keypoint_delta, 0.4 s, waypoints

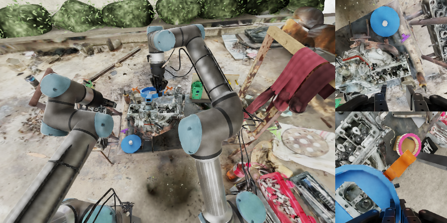R -56 555 582, 2 92 -39, 65 -31 -70, 9. L -301 547 499, 19 85 50, -94 0 35, 35. Camera 924, -1 77 63, 100 2 0

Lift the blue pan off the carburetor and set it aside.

R615509536501505523474513527 L500500500504500498495500502
